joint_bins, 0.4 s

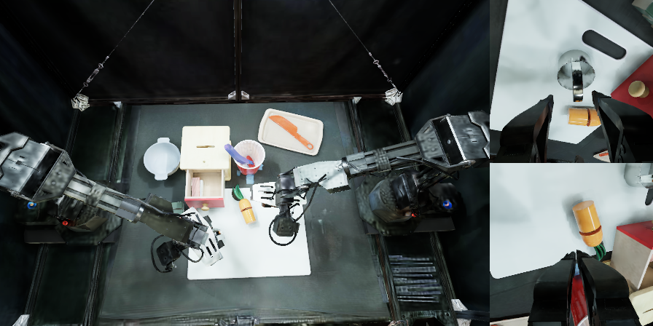R joints 1 2 27 -1 43 -86, -7 -69 101, 0 30 -95, 2 95 30, 0. L joints -19 8 21 10 52 125, -99 79 86, 8 -17 -98, 87 49 -1, 46. Camera -239 9 919, 40 -3 -91, -3 -100 1

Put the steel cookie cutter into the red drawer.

128 128 128 128 128 128 0 128 129 128 128 127 127 166
